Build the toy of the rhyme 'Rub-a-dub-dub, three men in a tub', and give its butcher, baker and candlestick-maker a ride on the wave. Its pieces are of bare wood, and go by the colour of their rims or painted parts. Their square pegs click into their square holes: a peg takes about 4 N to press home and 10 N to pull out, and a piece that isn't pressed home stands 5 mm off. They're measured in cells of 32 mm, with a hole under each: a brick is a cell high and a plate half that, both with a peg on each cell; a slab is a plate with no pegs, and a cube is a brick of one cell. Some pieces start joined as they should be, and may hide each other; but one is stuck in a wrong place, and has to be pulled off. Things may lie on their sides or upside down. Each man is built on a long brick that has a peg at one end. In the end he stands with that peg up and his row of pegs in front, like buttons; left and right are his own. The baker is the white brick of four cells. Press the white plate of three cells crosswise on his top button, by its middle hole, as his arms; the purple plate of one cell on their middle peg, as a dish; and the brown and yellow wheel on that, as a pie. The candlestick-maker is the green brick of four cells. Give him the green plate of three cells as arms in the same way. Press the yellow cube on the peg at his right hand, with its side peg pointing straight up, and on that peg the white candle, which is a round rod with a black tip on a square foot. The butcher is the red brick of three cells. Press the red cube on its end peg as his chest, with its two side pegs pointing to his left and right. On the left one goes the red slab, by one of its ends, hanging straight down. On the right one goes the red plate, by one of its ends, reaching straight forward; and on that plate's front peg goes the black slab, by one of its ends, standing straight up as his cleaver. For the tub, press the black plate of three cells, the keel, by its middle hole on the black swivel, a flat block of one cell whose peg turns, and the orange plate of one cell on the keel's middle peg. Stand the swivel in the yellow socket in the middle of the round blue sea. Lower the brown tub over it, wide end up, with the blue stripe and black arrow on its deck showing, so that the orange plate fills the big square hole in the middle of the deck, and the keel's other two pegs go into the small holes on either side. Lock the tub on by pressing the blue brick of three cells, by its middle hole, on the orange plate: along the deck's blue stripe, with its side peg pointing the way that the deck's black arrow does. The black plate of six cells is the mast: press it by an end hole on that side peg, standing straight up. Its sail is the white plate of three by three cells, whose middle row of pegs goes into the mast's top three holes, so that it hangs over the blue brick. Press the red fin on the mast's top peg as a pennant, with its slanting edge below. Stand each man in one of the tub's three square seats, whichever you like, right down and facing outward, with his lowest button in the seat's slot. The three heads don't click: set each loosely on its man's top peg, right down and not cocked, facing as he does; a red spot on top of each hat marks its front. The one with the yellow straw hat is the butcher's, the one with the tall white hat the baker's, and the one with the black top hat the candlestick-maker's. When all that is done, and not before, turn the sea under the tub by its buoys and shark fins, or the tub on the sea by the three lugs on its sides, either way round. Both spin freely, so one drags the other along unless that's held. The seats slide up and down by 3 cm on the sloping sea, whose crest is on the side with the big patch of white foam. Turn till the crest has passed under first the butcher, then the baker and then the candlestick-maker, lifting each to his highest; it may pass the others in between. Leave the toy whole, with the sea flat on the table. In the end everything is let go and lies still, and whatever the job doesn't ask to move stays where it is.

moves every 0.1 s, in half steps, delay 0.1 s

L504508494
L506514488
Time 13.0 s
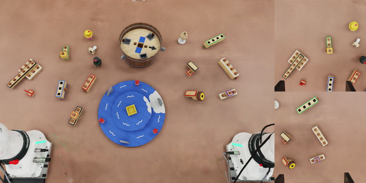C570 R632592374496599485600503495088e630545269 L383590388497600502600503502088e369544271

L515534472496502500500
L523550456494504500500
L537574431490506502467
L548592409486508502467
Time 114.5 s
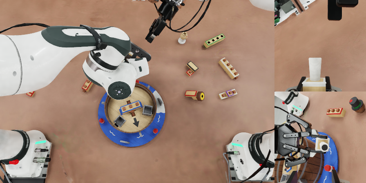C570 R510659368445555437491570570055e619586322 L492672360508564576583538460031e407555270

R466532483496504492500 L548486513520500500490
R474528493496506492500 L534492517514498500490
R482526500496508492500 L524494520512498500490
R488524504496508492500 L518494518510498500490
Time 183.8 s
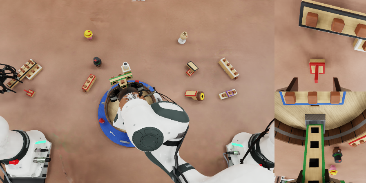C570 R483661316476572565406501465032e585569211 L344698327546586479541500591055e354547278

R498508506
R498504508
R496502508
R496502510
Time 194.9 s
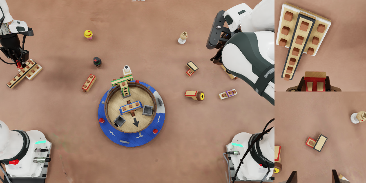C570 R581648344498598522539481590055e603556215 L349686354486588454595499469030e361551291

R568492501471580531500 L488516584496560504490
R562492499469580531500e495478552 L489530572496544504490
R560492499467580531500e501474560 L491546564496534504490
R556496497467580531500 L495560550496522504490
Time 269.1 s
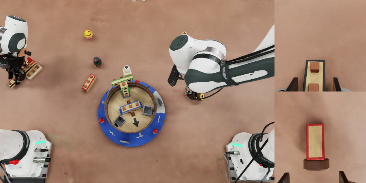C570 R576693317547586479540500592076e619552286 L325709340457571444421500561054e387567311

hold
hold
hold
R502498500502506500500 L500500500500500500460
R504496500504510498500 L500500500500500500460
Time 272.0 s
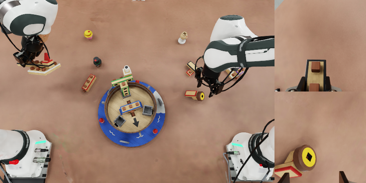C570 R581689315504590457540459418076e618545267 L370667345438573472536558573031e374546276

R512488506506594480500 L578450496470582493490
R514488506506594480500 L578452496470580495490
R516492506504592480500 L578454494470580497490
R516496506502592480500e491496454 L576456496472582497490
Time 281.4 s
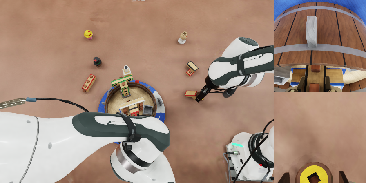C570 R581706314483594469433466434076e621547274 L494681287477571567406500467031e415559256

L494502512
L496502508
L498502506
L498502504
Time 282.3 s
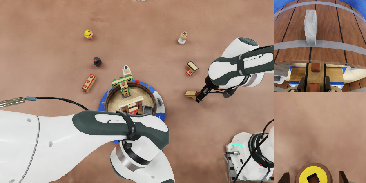C570 R581706313483593469433466434076e621547274 L493681288477570567406500467031e415559256

L500500504
L498502504
L498502504
L498502504
L500500504
L500500504
L500500504
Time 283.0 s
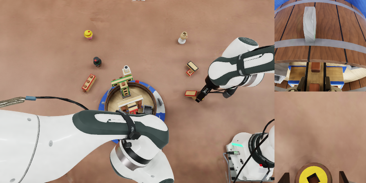C570 R581706313483593469433466434076e621547274 L493681289476570567406500466031e415559257

L500500504
L498500506
L498500506
L498500504
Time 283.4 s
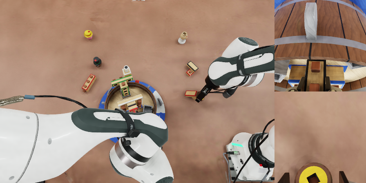C570 R581706313483593469433466434076e621547274 L493681290477570567406501466031e415559257

hold
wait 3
L498500504502500502490
L496500508
L494498514
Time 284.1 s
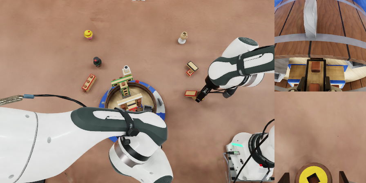C570 R581706313483593469433466434076e621547274 L492681291477570567406501466031e414559257

L492498518
L490498520
L488498522502498504490
L490498522
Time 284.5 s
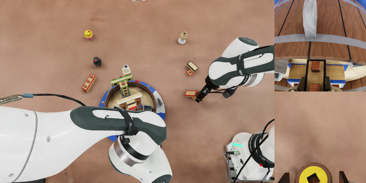C570 R581706313483593469433466434076e621547274 L492681291477570567406501466031e414559257

L490498520
L490498520
L490498518
L490498518
L490498518
L492498518
L492498514
L494500508
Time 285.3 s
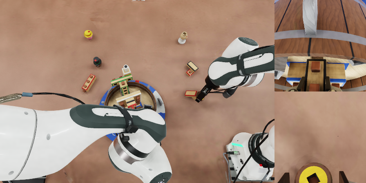C570 R581706313483593469433466434076e621547274 L492681293476570567406501466031e414558258

L494500508
L494500508
L494500508
L494500508
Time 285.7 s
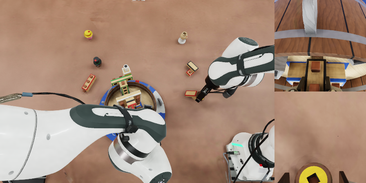C570 R581706313483593469433466434076e621547274 L492681293476570568406501466032e414558258

L494500508
L494500508
L494500508
L494500506
L496500506
R500500500500500502460 L498500504
R500500500500500502460 L500500500500500500490
R500500500500500502460 L500500500500500500523
R500500500500500502460 L500500500500500500523
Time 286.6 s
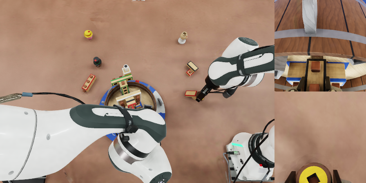C570 R581706314483593469433466434056e621547274 L492681293476570568406501466032e414558258

R500500500500500502460 L500500500500500500523
R500500500500500502460 L502502496498500500517
R500500500500500502460 L506502486
L508504482
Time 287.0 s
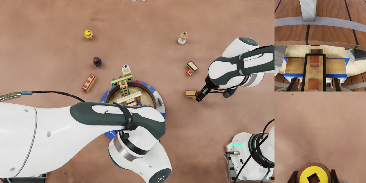C570 R581706314482593469433465435052e621547274 L490680296475569568406500465055e414558258

L508504482
L508504484
L506502486
L506502490
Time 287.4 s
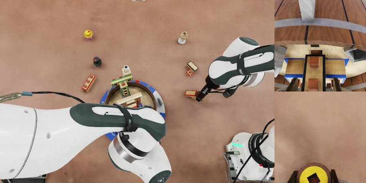C570 R581706314482593469433465434052e621547274 L491681294476569568406500466055e414558258

L504502494
L502502496
hold
hold
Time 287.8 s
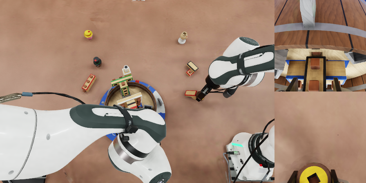C570 R581706314481593469433465434052e621547274 L491681293476569568406500467055e414558258

R500496498 L502496494
R500490498 L504492488
R500476498 L506484484
R502464500 L506478480
R502466504 L504480484
R502472506 L502478482
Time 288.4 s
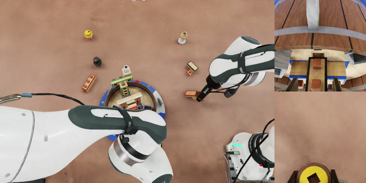C570 R581704313480593468433463435052e620546271 L493679291477571567406501467055e413558257

R502480504 L500478484
R500486502 L500476484
R500490500 L500478484
R500492500 L498478486
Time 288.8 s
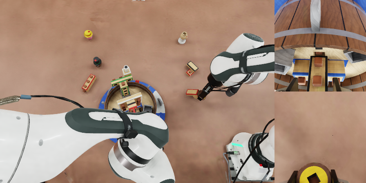C570 R581701313481593469433464435052e618545266 L494677289478571567406502467055e413558257

R500494500 L498480486
R500496500 L498480486
L498482488
L496486492
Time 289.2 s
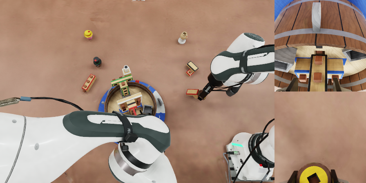C570 R581700313481593469433464435052e618545265 L495675287478571567406502467055e412557256

L494490496
L494492500
L494492500
L494492500
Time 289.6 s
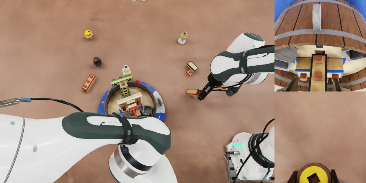C570 R581700314481593469433465434052e618545265 L495674286478571567406502467055e412557256

L496494500
hold
hold
hold
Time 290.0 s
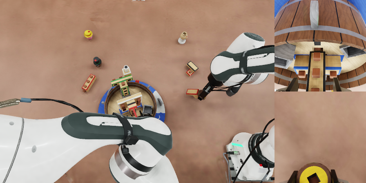C570 R581700313482593469433465434052e618545264 L494673286476570567406500466055e412557256

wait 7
R498490500 L504496494
R498480500 L506490488
R486456496498492506490 L511468468
R474434491496484514490 L519450452
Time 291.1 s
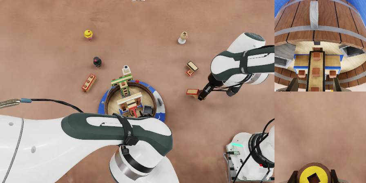C570 R581699313481593468433464435052e617545262 L494672285476570567406500466055e412557255

R448416485493468532490 L525414437504512500500
R430406483491458544490 L529386433506522500500
R418408482489450556490 L523354446510536502500
R416414482485446562490 L517330462514546502500
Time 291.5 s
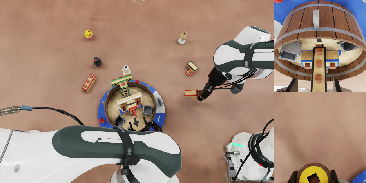C570 R574689309473588461449453428052e615544254 L498662276478569569404499471055e410556253

R418424482483442566490 L512316488518556502500
R420430484479442568490 L510312504520562502500
R418438486477442570490 L504328514522562502500
R416444488473442571490 L502344516522560502500
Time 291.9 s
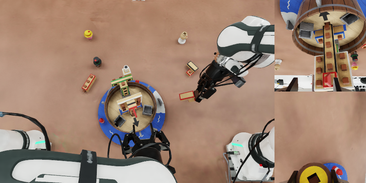C570 R564676304463576446489439422052e616544255 L502637271495565575400497496055e398550251

R416448490471442571490 L512376512518554500500
R418450492471442571490 L522402508516548500500
R424452492471440571490 L534436505514540498500
R428452493471438569490 L544460503514534498500
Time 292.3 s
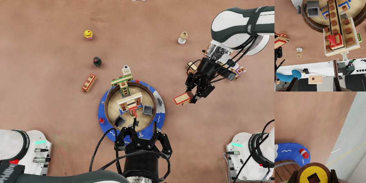C570 R552666299459556428533435431052e620546270 L504617271512561578402494520055e385545251

R428452491473438567490 L552490501514530498500
R424450494473438567490 L558508499512528498500
R426452494477442560490 L554536501512528498500
R428456495479448556490e489592638 L552558503512530500500
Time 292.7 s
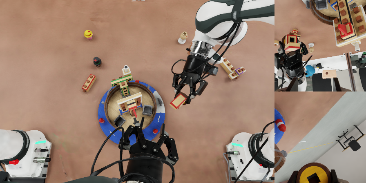C570 R541655294469535412571447454052e622552288 L510615269522558578405493532055e383545251

R436464499481456546490 L546574515510528500500
R444472503485464538490 L541580525510526500500
R460486509489474526490 L539574543508520498500
R474498515492482518490 L539566557506516496500
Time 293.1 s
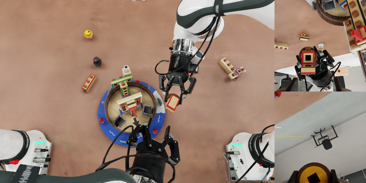C570 R530646290482522404589463474052e620560299 L515624271529556578410489542055e387546251

R490510520494488510490 L537556559504510494500
R500518522496492506490 L537548555502508492500
R504522522496496502490 L531538541502506492500
R506526522 L527530529502506492500
